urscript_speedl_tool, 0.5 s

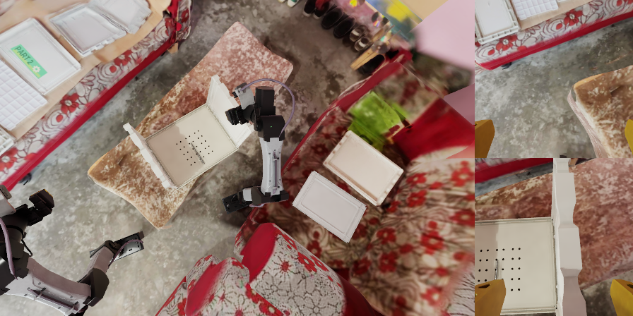R 158 834 359, -35 78 53, 84 0 55, 75. L -487 787 -3, -32 75 57, 87 0 49, 94. Camera 1180, 18 97 18, 98 -18 0

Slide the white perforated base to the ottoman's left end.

speedl(in_tool([-0.016, 0.012, 0.079, 0.00, -0.12, -0.01]), a=5) # right
rq_move(51) # right
speedl(in_tool([0.000, 0.000, 0.000, 0.00, 0.00, 0.00]), a=5) # left
rq_move(0) # left
